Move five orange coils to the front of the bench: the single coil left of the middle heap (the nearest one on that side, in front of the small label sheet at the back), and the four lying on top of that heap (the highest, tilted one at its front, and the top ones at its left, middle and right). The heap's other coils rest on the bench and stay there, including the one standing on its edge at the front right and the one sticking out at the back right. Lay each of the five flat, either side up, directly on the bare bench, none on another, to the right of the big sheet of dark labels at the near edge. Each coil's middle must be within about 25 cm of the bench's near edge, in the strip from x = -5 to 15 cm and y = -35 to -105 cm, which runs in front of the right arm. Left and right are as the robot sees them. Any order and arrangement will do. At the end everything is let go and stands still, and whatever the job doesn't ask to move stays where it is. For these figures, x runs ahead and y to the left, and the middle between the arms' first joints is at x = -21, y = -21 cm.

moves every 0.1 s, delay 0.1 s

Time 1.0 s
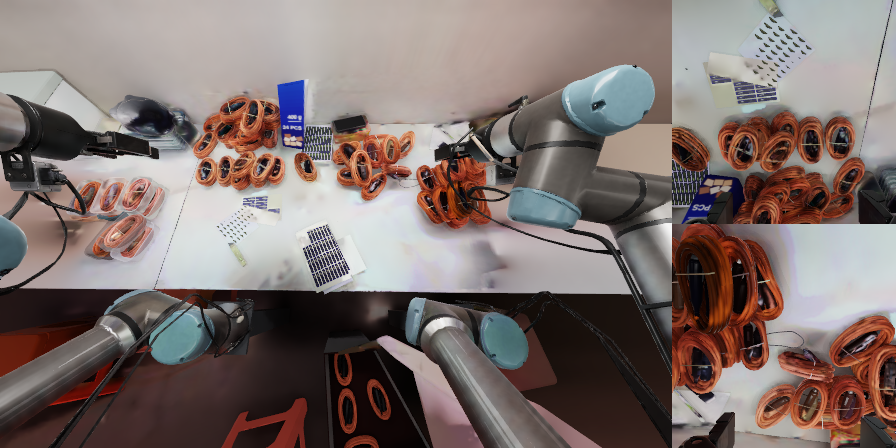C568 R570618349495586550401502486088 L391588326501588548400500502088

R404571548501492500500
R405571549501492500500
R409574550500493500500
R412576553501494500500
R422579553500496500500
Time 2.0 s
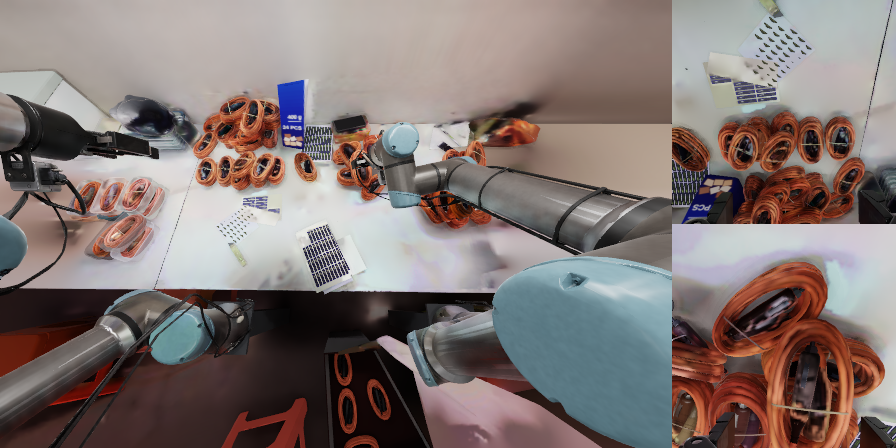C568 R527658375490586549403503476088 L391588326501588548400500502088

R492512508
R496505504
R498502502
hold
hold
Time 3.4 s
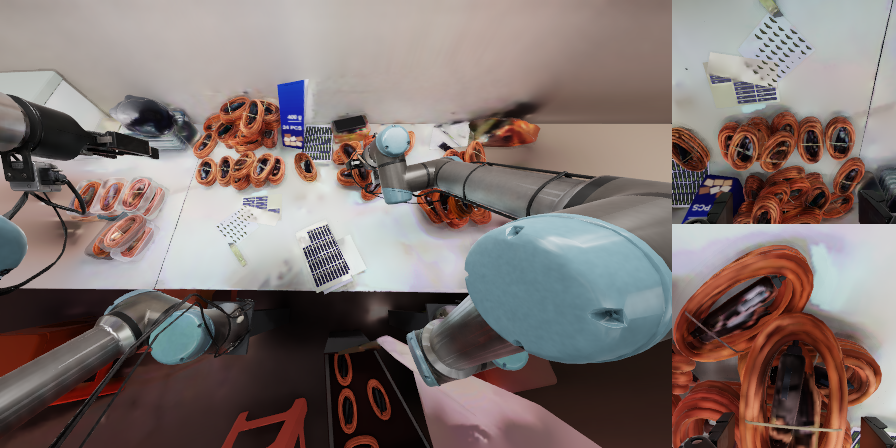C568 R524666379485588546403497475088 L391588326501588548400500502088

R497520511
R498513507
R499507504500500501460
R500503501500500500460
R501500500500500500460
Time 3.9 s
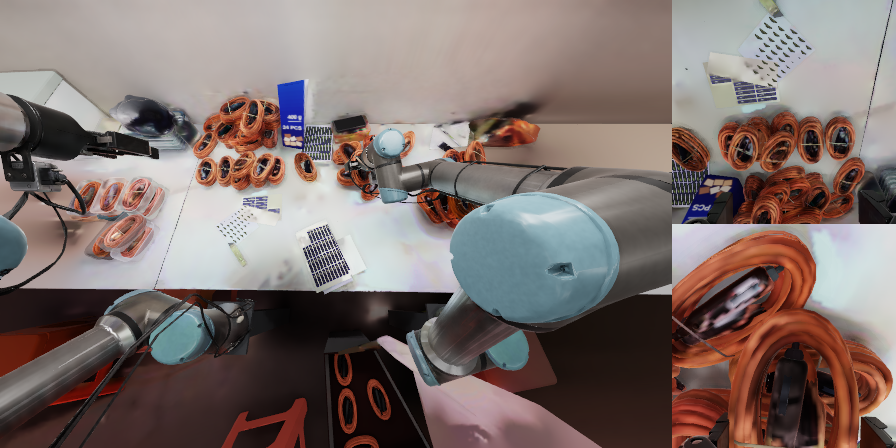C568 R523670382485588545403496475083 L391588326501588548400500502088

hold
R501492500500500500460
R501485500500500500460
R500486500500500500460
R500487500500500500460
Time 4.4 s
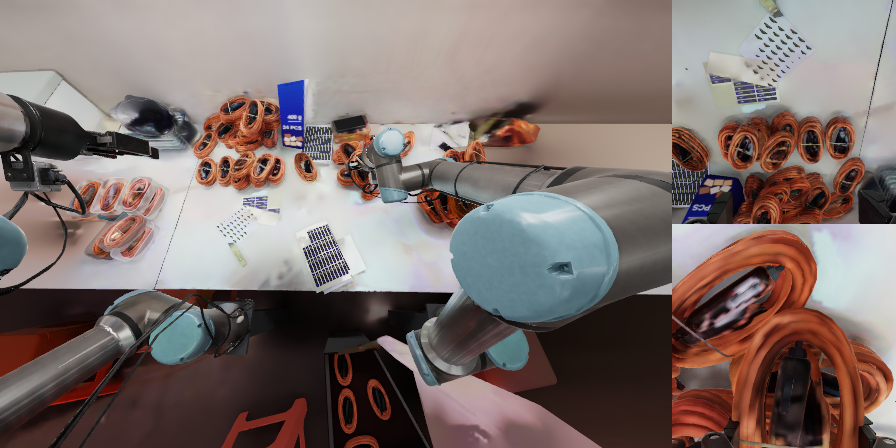C568 R523669382485588545403496475074 L391588326501588548400500502088

R500491500
R500494500
R500495499
R500496499
R500497499
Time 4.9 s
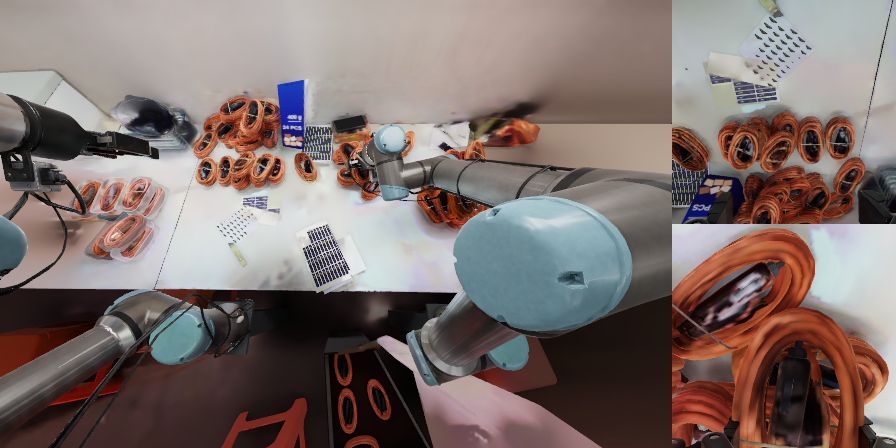C568 R523667382485588545403496475074 L391588326501588548400500502088

hold
hold
hold
hold
hold
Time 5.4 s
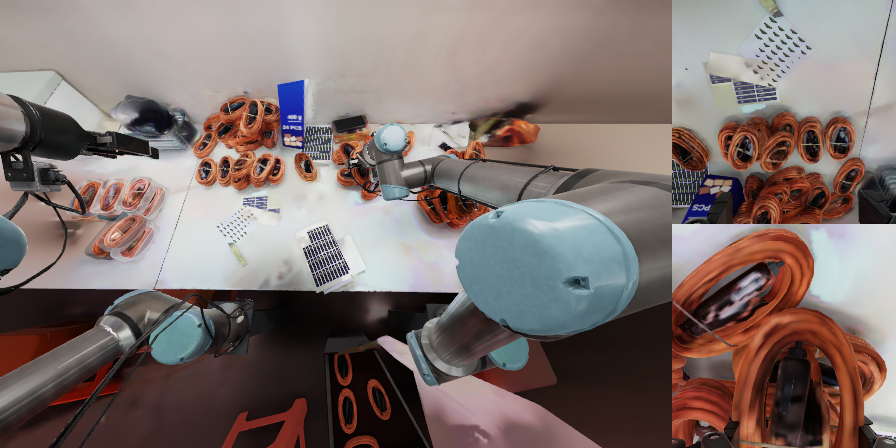C568 R523667382485588545403496475074 L391588326501588548400500502088

hold
R500492500
R500484500
R507467487499501500490
R514451475498502500490
R529460450493504499490
R542474428489505498490
R551490411486507497490
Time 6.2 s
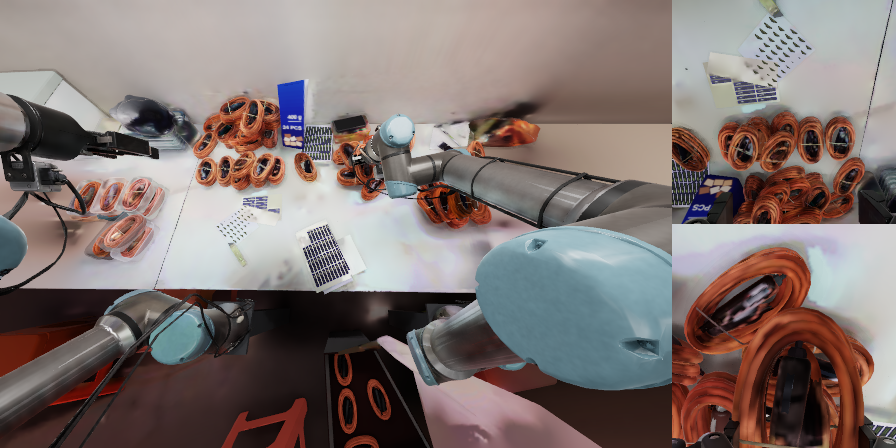C568 R529656372486590541403496478074 L391588326501588548400500502088

R556501401484508497490
R559507396484508497490
R560510393483509497490
R561511392483509496490
R561512391483508496490
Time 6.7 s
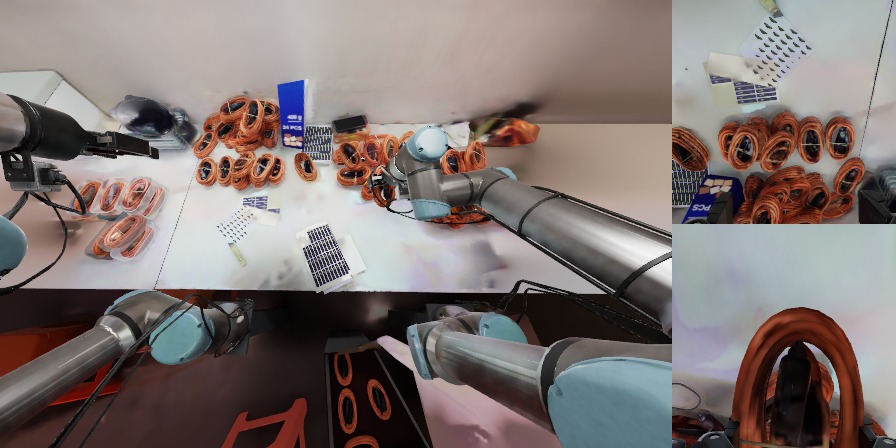C568 R546657341492596526401496487074 L391588326501588548400500502088

R561512391483508496490
R561513391483508496490
R560515391482508497490
R560516391482509497490
R553536404485507497490
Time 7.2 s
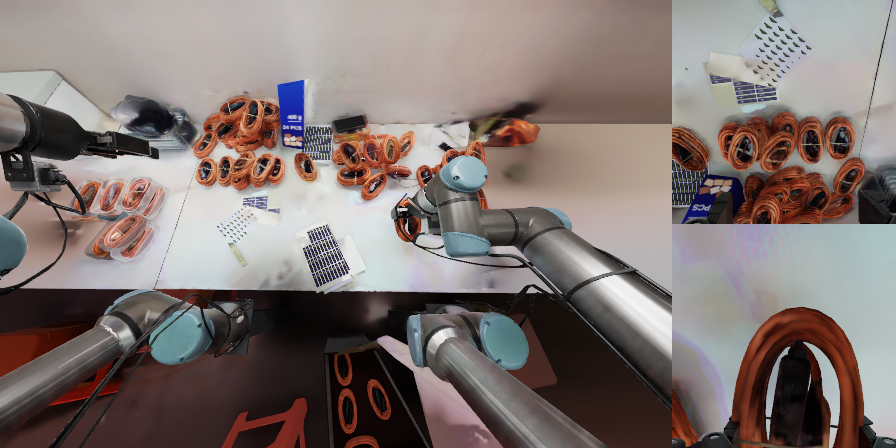C568 R563660312497599511400498495074 L391588326501588548400500502088

R545556416488506498490
R531568442492504498490
R519574463495503499490
R511564480497501499490
R505553489
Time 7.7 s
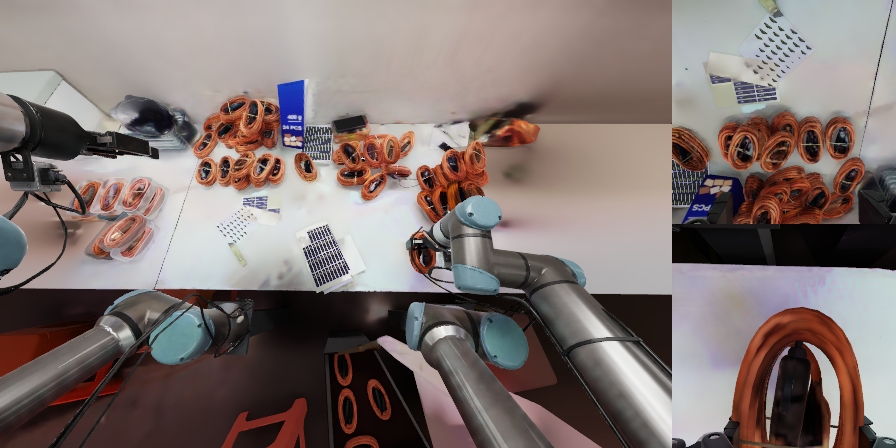C568 R574678292500600501400500500074 L391588326501588548400500502088

R503535494
R501522497
R501511499500500500514
R501506500500500500514
R501503500500500500514
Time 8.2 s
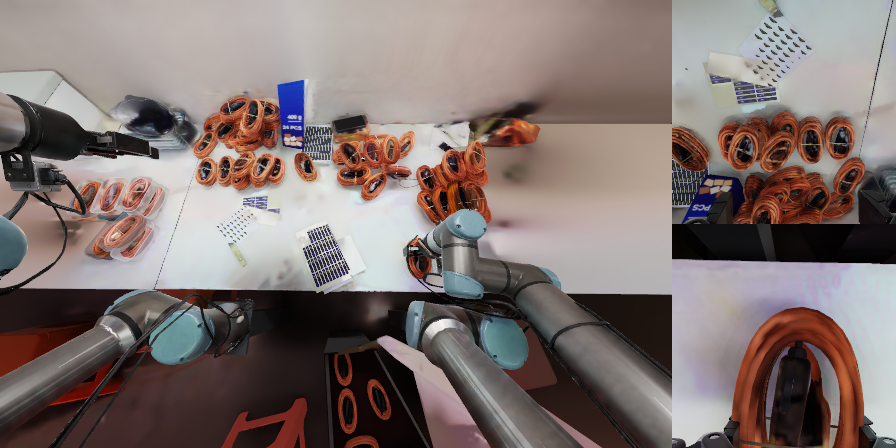C568 R575686291500600500400500500074 L391588326501588548400500502088

R501501500500500500514
R500501500500500500514
hold
hold
hold
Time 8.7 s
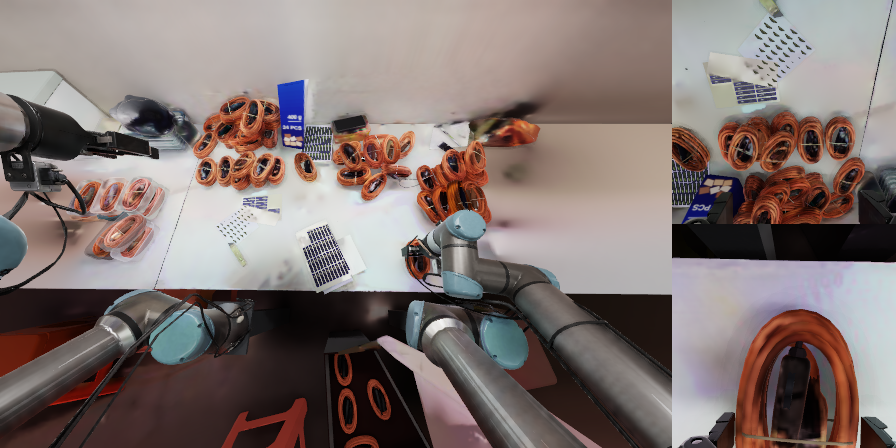C568 R575687291500600500400500500088 L391588326501588548400500502088

R500490500
R500480500
R498454503
R497431506
R484425528500497500500
R472426548500494500500
R459443571500491500500
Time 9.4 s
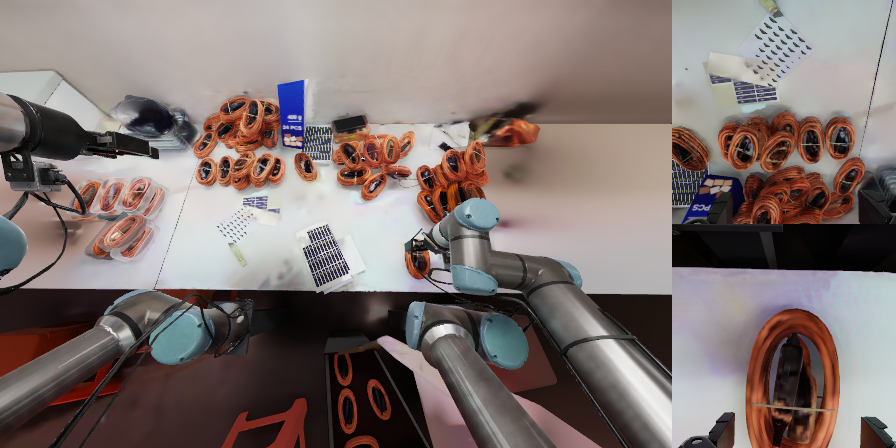C568 R573671295500600500400500499088 L391588326501588548400500502088

R449460589500488500500
R442474600500486500500
R438484607500485500500
R436489610500484500500
R436492611500484500500
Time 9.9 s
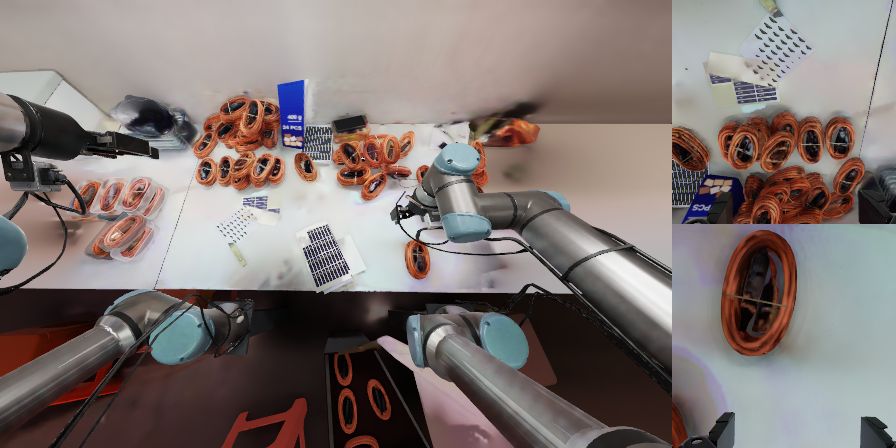C568 R558660322500600500401500486088 L391588326501588548400500502088

R436493611500484500500
R436493611500484500500
R436493610500484500500
R436493610500484500500
R436495610500484500500
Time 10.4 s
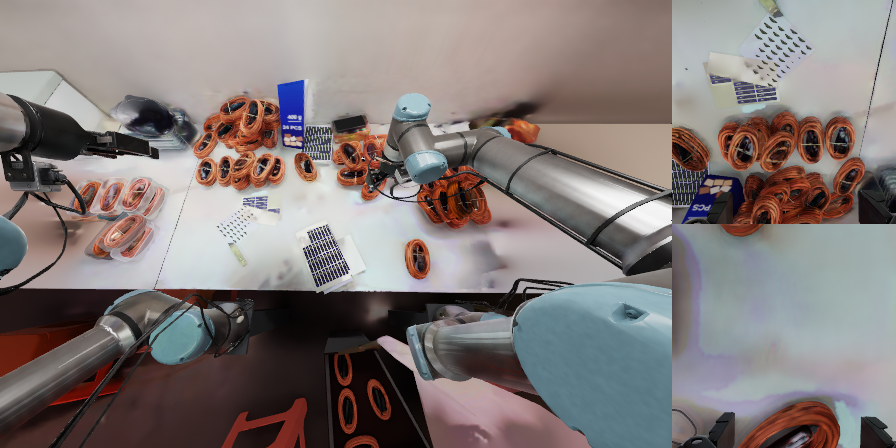C568 R539658356500600500405500470088 L391588326501588548400500502088

R436498610500484500500
R438506606500487500500
R440513602500490500500
R451517583500493500500
R461518565500496500500
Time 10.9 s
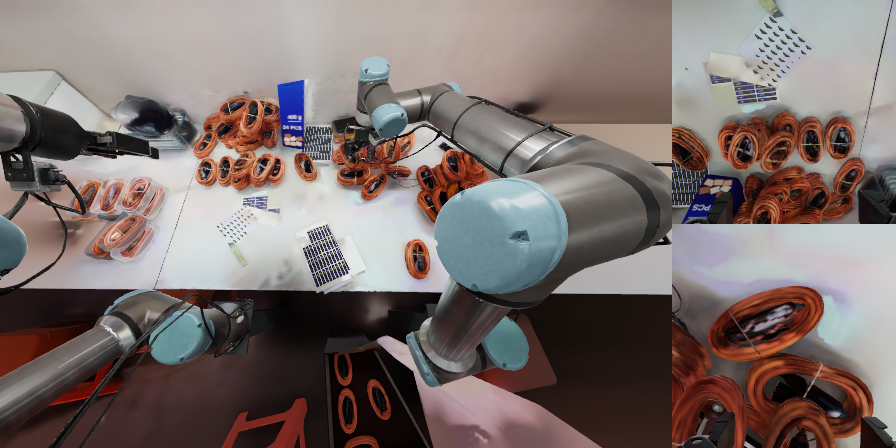C568 R519659390500600500410500457088 L391588326501588548400500502088

R475514542
R485509525
R492505513
R496502506
R497501502
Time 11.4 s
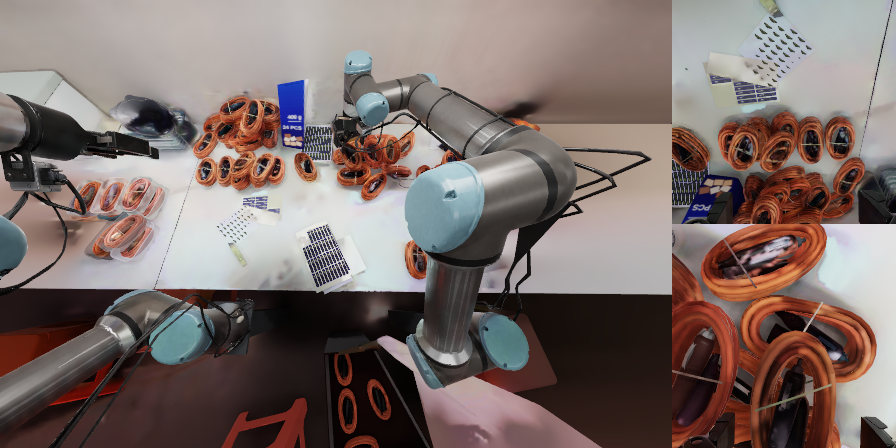C568 R514662398500600500411500455088 L391588326501588548400500502088

R498500501
hold
hold
hold
hold
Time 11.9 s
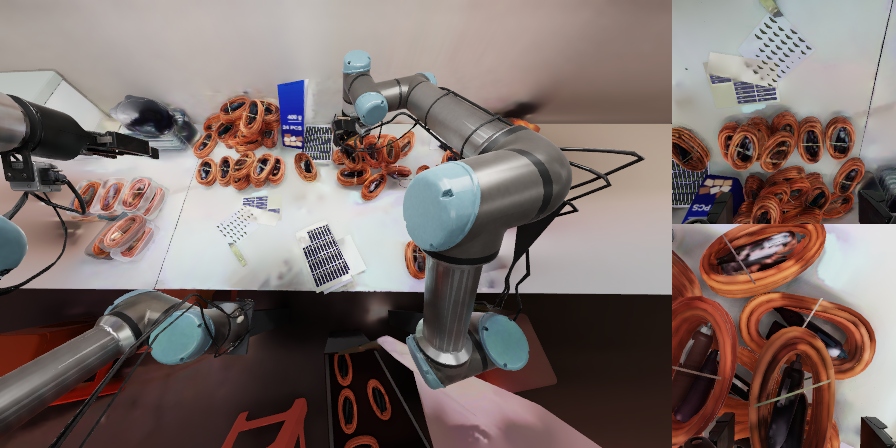C568 R514662398500600500411500455088 L391588326501588548400500502088

hold
R500509501500502500500
R500518502500504500500
R500529503500505500500
R500539503500505500500
R500540502500503500500
R500539501
R501529500
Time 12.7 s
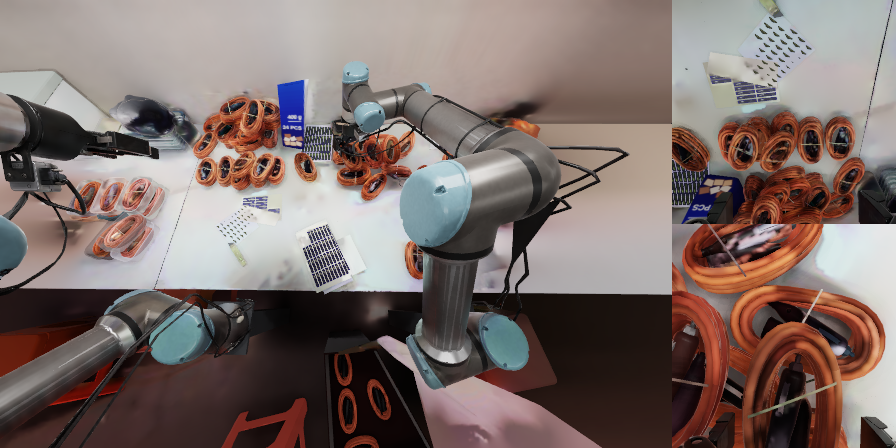C568 R514672399500600500409500459088 L391588326501588548400500502088

R501519500
R501510500500500500460
R501505500500500500460
R501501500500500500460
hold
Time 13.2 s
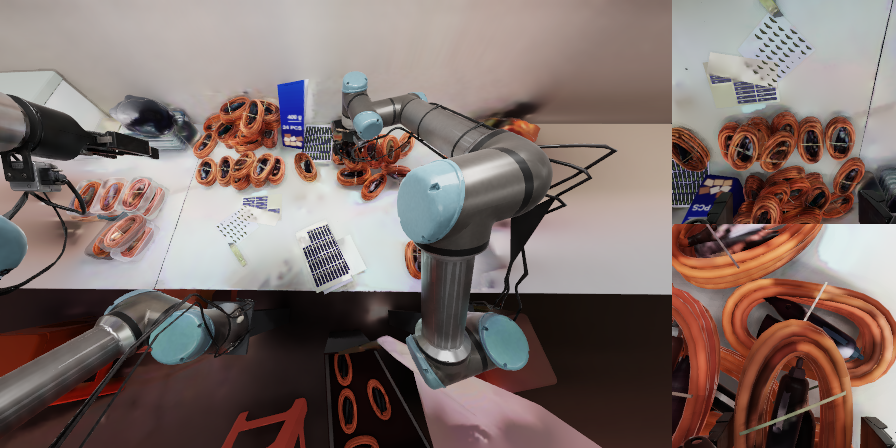C568 R514676399500600500409500459077 L391588326501588548400500502088

R500493500500500500460
R500486500500500500460
R500486500500500500460
R500487501500500500460
R500489501
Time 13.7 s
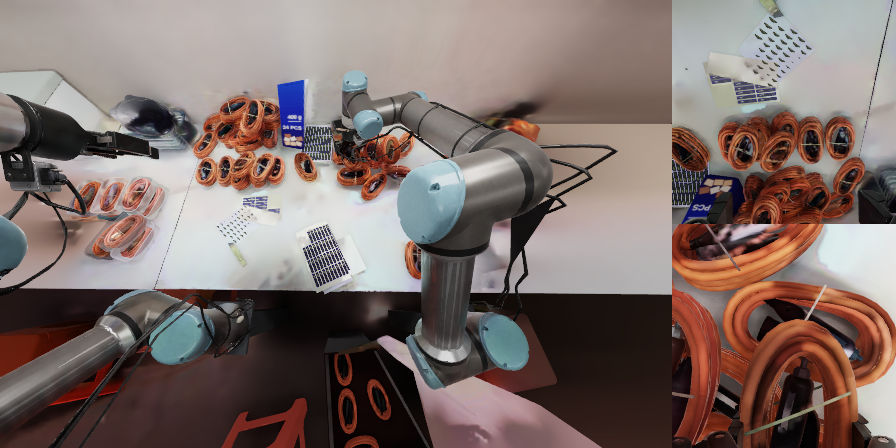C568 R514674399500600499409500459070 L391588326501588548400500502088

R500493501
R500495501
R500495501
R500496501
R500497501
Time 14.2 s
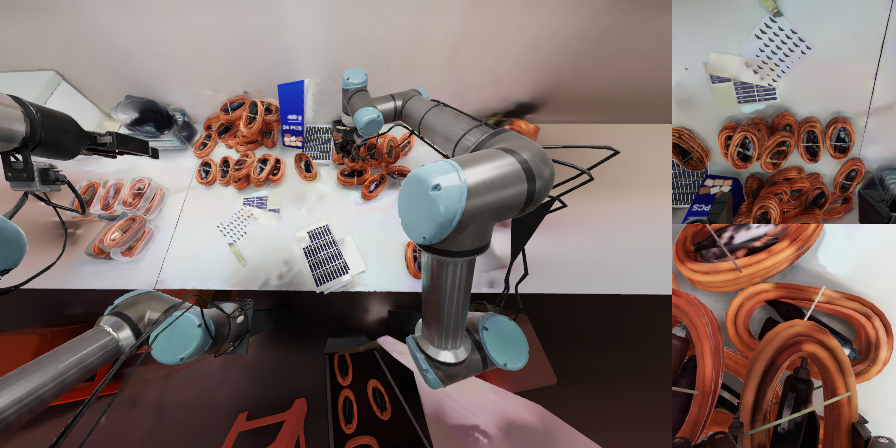C568 R514673399500600499409500459070 L391588326501588548400500502088

hold
hold
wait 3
R500493499
R500484499
R508466490500501500490
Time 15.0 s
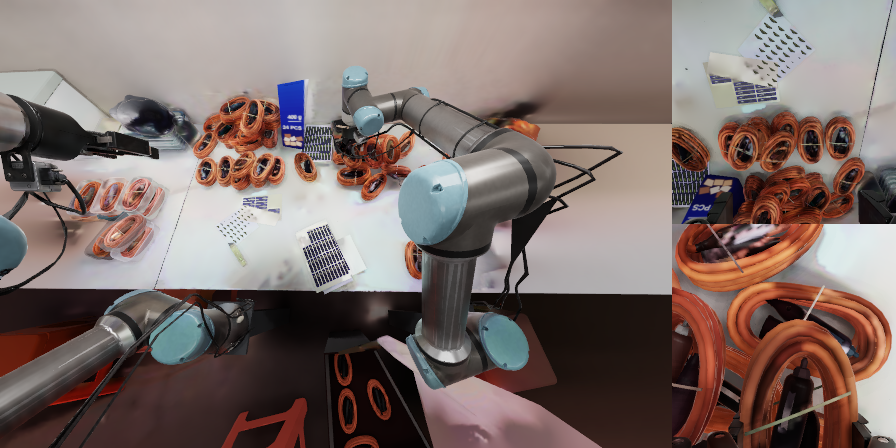C568 R514671399500600500409500459070 L391588326501588548400500502088

R515450481
R533456460500504500490
R549468440500507500490
R561482425500508500490
R568493416500510500490
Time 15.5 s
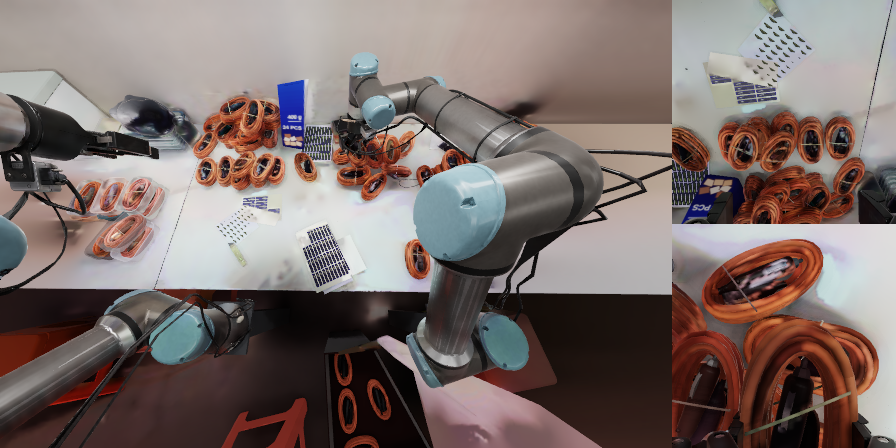C568 R522660389500600500407500463070 L391588326501588548400500502088

R572499410500510500490
R573502408500511500490
R574504406500511500490
R574504406500511500490
R574505406500511500490
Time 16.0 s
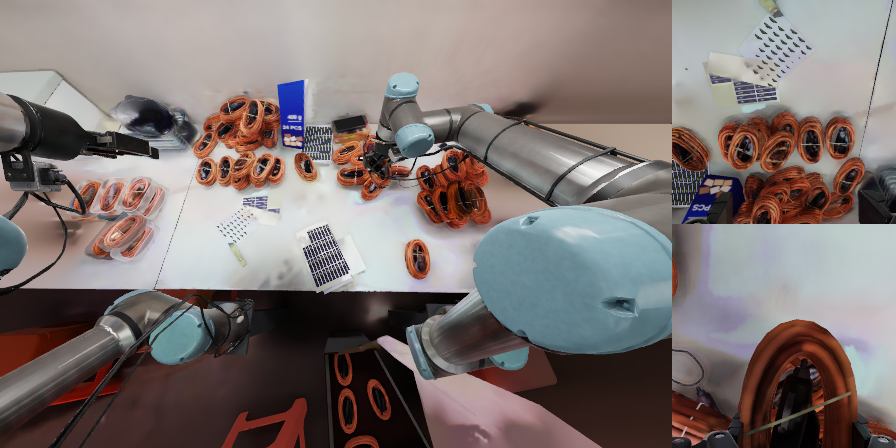C568 R547659360500600500403500474070 L391588326501588548400500502088

R574505406500510500490
R574505406500510500490
R574505406500510500490
R574505406500510500490
R573505406500511500490
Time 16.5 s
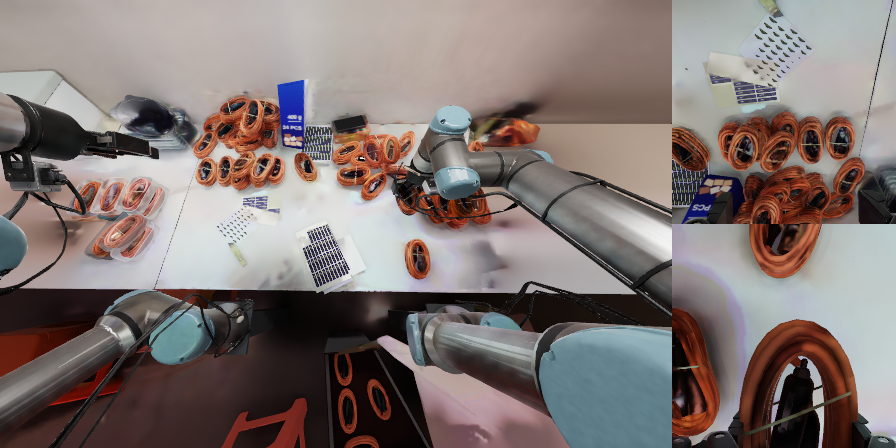C568 R567659335500600500401500483070 L391588326501588548400500502088

R573506406500511500490
R572506406500511500490
R572509406499511500490
R571512407499510500490
R561534419499508501490
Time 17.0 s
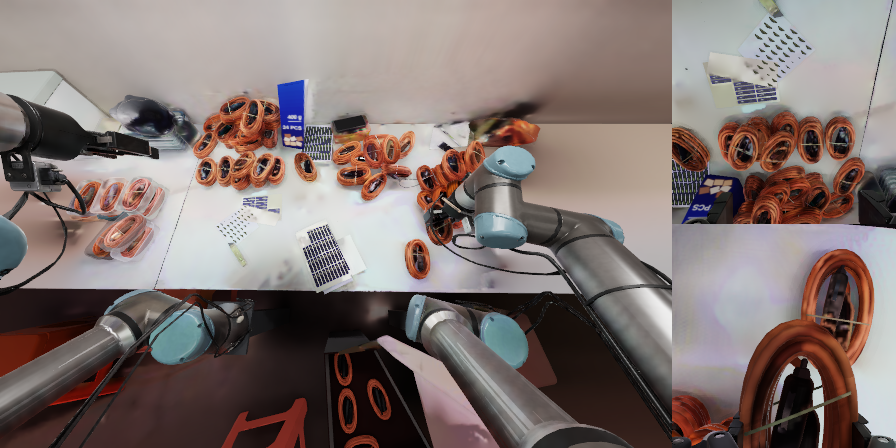C568 R590660307500600500400500495070 L391588326501588548400500502088

R552555431500507501490
R534567452500504501490
R520571470
R510561484
R504550491
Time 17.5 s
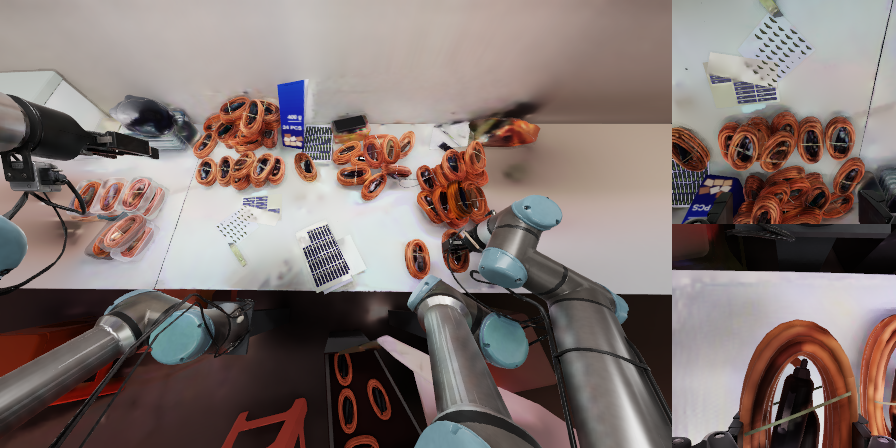C568 R603676291500600500400500500070 L391588326501588548400500502088

R501534495
R500522497
R499512498499500500518
R499506499499500500518
R499504499499500500518
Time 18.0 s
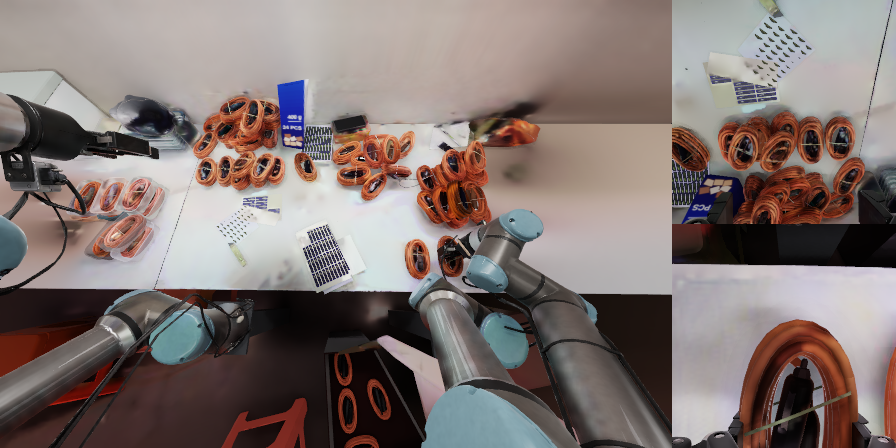C568 R603684290500600500400500500070 L391588326501588548400500502088

R499502499500500500518
R500502499500500500518
hold
hold
hold
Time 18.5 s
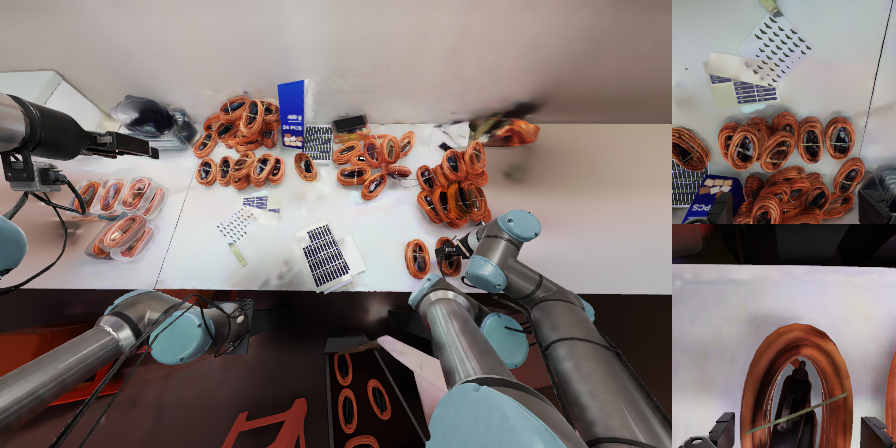C568 R603685290500600500400500500088 L391588326501588548400500502088

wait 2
R500491500
R499483500
R499460502
R498439504
R488429522
R477425539500498500500
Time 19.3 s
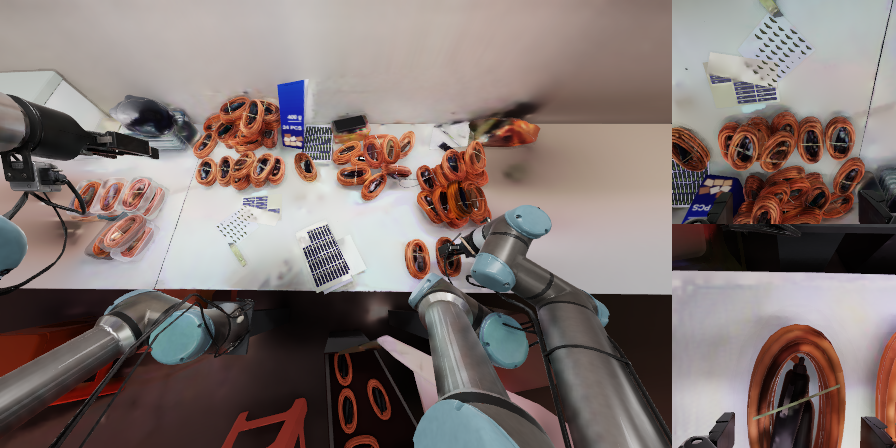C568 R603673292500600500400500500088 L391588326501588548400500502088

R463441560500497500500
R453458577500495500500
R446475589500494500500
R442485597500493500500
R439492601500493500500
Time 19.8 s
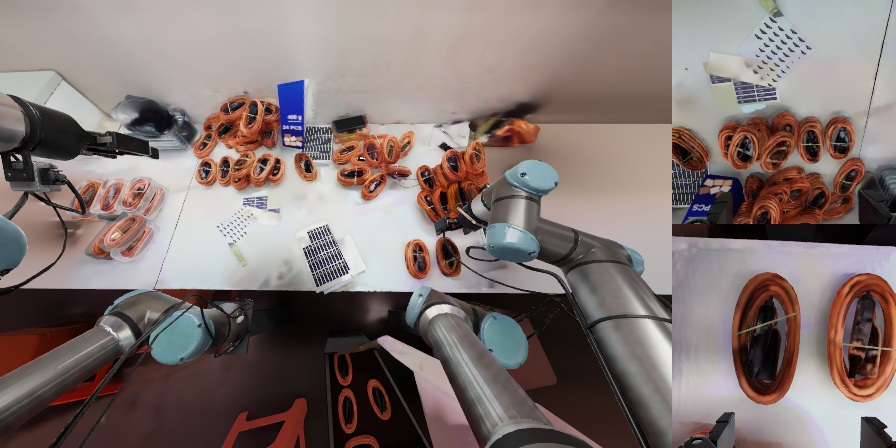C568 R592660311500600500400500496088 L391588326501588548400500502088

R438495603500493500500
R437496603500493500500
R437497603500493500500
R437497603500493500500
R437497603500493500500
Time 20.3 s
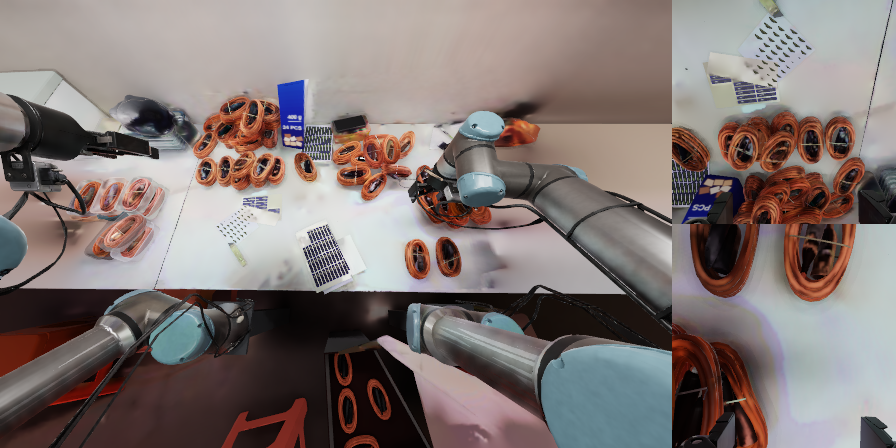C568 R574658341500600500401500489088 L391588326501588548400500502088

R438497602500493500500
R438498602500493500500
R438501601500493500500
R438504601500493500500
R441511596500495500500
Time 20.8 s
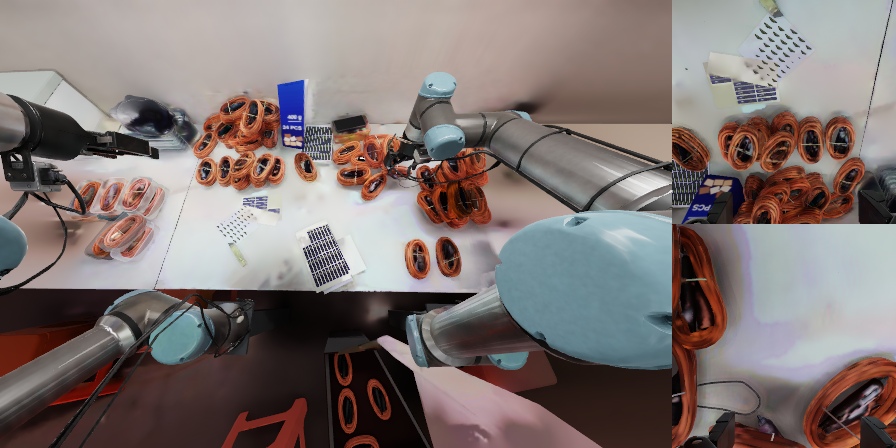C568 R556657372500600500402500481088 L391588326501588548400500502088

R443517592500496500500
R454519574
R463519558
R475514537
R484510522
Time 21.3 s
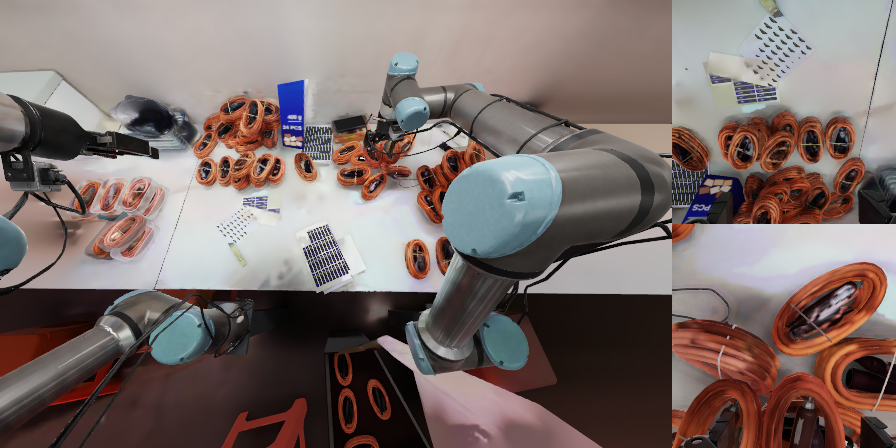C568 R542662396500600500402500478088 L391588326501588548400500502088

R491506511
R495503505
R497502502
R497501501
R498501500
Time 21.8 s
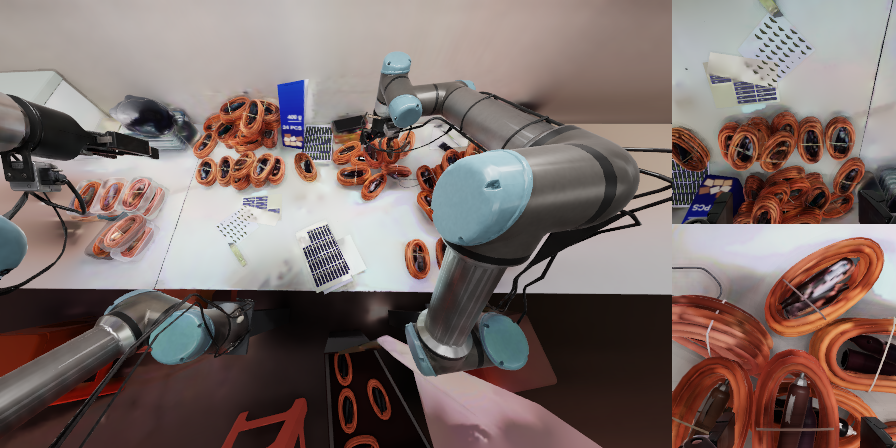C568 R540663398500600500402500478088 L391588326501588548400500502088

hold
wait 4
R500507500
R500514500
R500524500
R500533500
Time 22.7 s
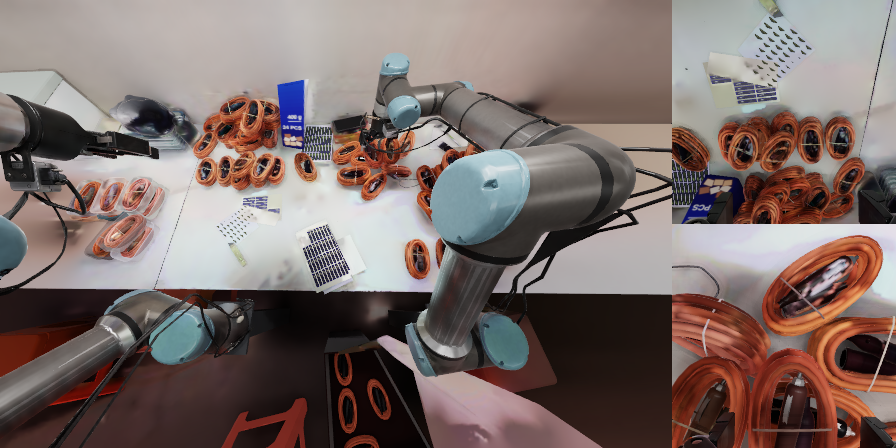C568 R540666398500600500402500478088 L391588326501588548400500502088

R500534500
R500533500
R500524500
R500516500
R500509500500500500460
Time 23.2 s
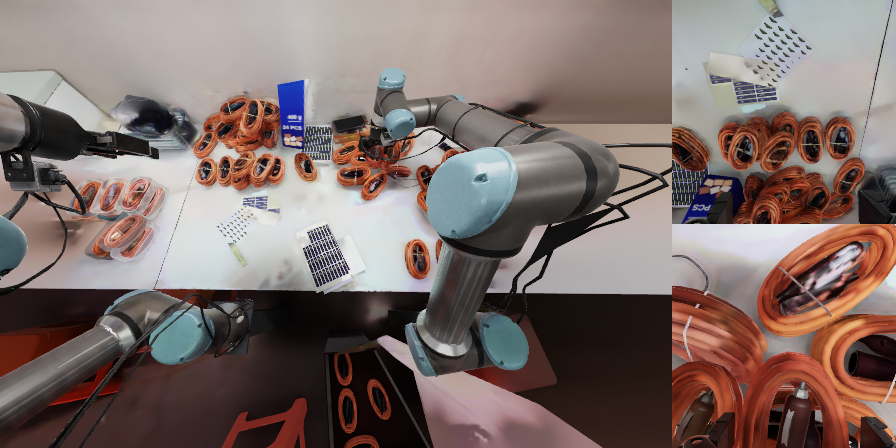C568 R540674398500600500402500478088 L391588326501588548400500502088

R500504500500500500460
R500501500500500500460
R500498500
R500491500500500500460
R500484500500500500460
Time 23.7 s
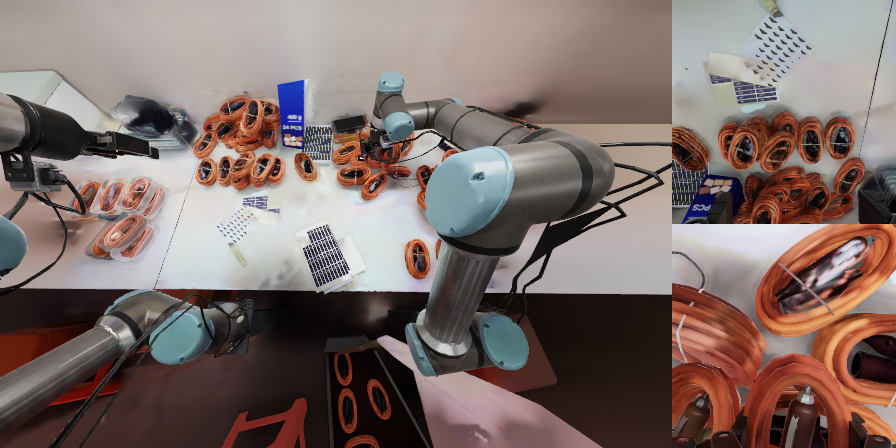C568 R540675398500600500402500478066 L391588326501588548400500502088

R500484500500500500460
R500484501500500500460
R500487501
R500491501
R500493501
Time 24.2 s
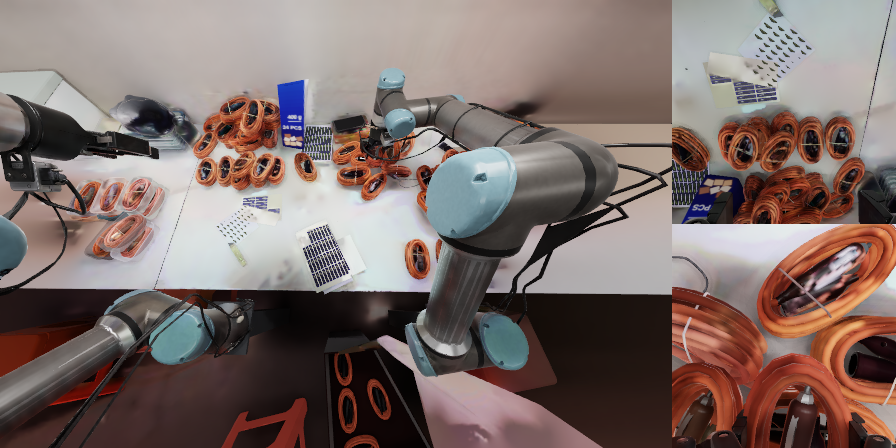C568 R540673398500600499402500478066 L391588326501588548400500502088

R500494501
R500494501
R500496501
R500498500
hold
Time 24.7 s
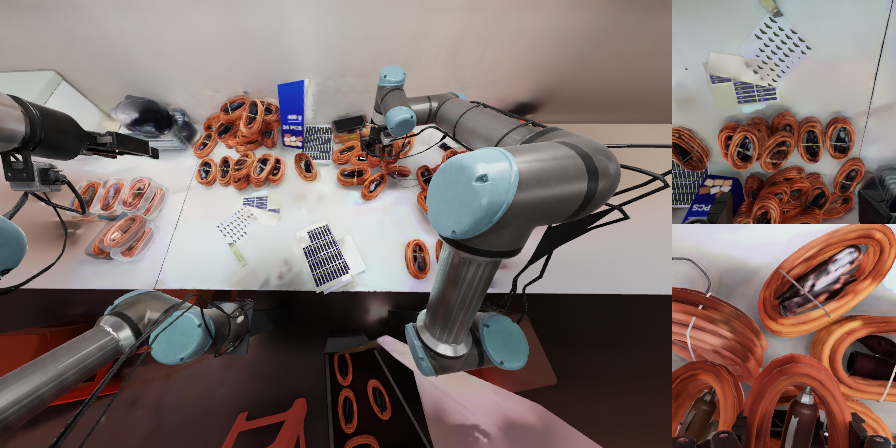C568 R540671398500600499402500478066 L391588326501588548400500502088

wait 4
R500493500
R500484500
R504465487
R507448475500501500490
R515454448500502500490
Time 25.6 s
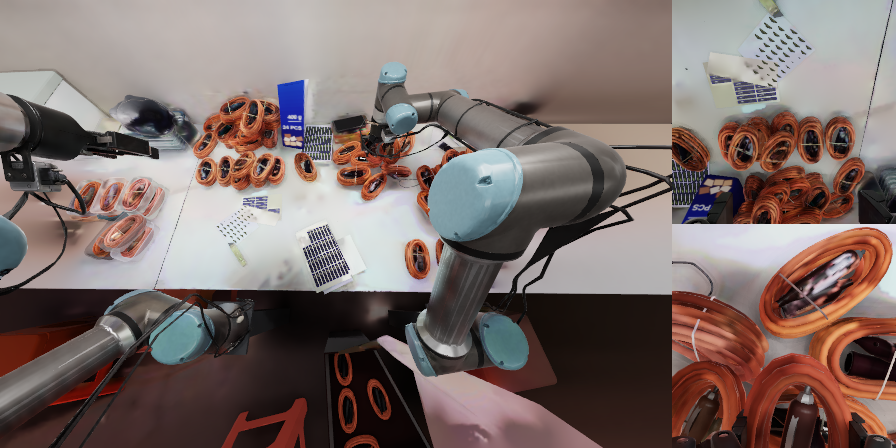C568 R540664396500600500402500478066 L391588326501588548400500502088

R523466424500503500490
R529480405500504500490
R532490394500505500490
R534495388500505500490
R535498385500506500490
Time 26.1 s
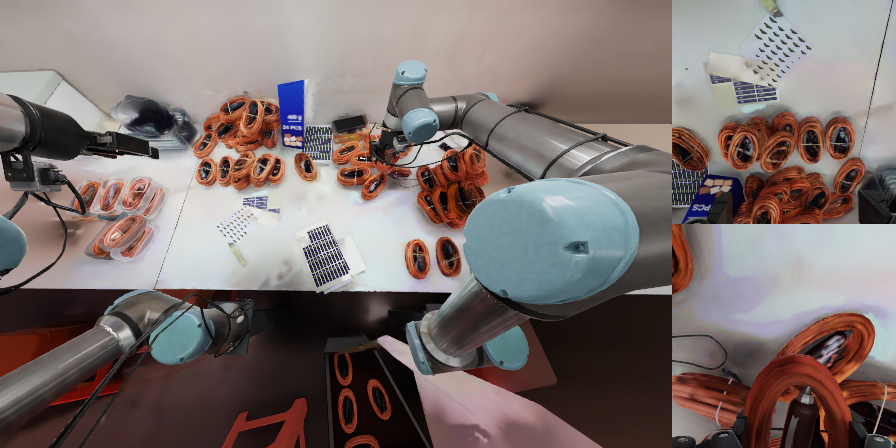C568 R548658372500600500402500481066 L391588326501588548400500502088

R535500384500505500490
R535501383500505500490
R536502383500505500490
R537502384500505500490
R543502386500505500490
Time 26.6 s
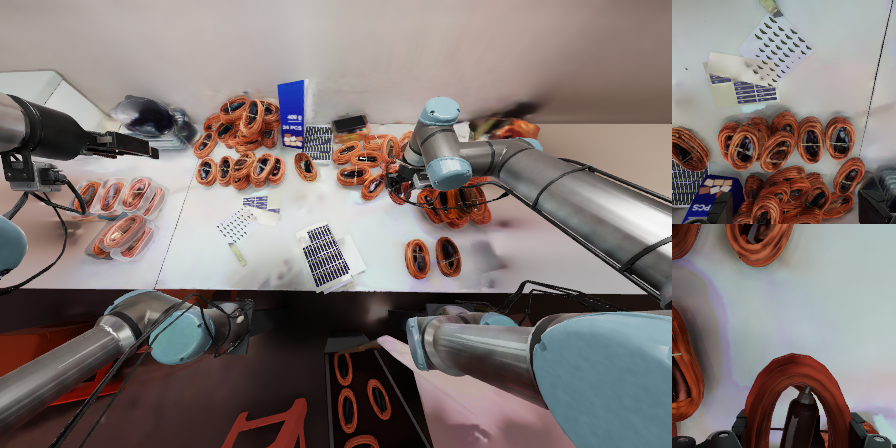C568 R559657337500600500401500487066 L391588326501588548400500502088

R548503389500505500490
R558504395500505500490
R567505401500505500490
R579506413500505500490
R588507423500505500490
